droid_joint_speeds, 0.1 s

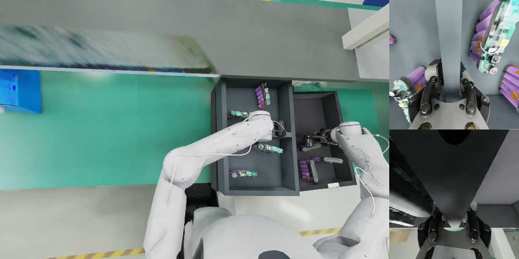R joints 1 -37 -56 -38 -84 -41 -23, 394 -650 69, 1 -19 -98, 100 6 0, 28. L joints 11 -100 -5 -57 24 -25 -61, 397 -193 197, 0 -38 -93, -100 2 0, 25. Camera 299 204 994, 15 -13 -98, -2 -99 12

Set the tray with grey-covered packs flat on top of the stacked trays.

[0.04, -0.03, -0.04, 0.04, -0.05, -0.08, -0.10, 1.00, 0.02, -0.01, 0.02, 0.06, 0.04, -0.03, 0.04, 1.00]
